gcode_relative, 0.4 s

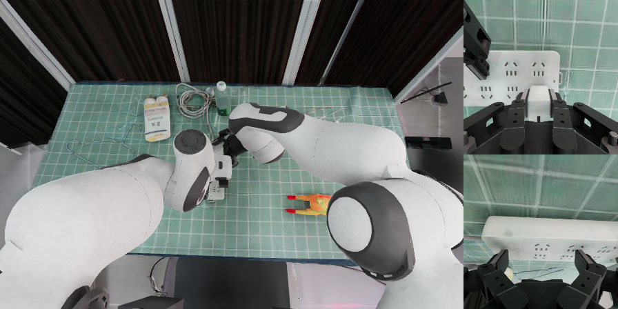R 569 76 41, -12 72 -68, -99 -17 0, 85. L 442 91 71, 0 1 -100, -100 -8 0, 24. Camera 200 -28 884, 41 5 -91, 8 -100 -2

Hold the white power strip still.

T1 G91 G1 X0.3 Y0.3 Z0.0 A0.0 B0.0 C0.0 S85.0
T2 G91 G1 X0.2 Y0.3 Z-11.1 A0.0 B0.0 C0.0 S0.3
